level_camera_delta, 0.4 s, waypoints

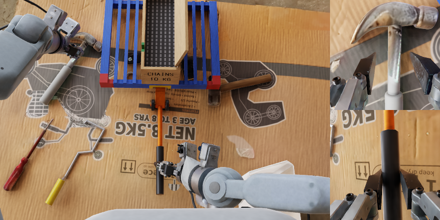R -16 1171 133, -52 81 27, 83 55 -7, 23. L -278 1167 492, 16 95 27, 85 0 -52, 44. Camera 1219, 0 97 25, 100 0 0

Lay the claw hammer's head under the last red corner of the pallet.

R515514493498500496477 L501514500499500500500
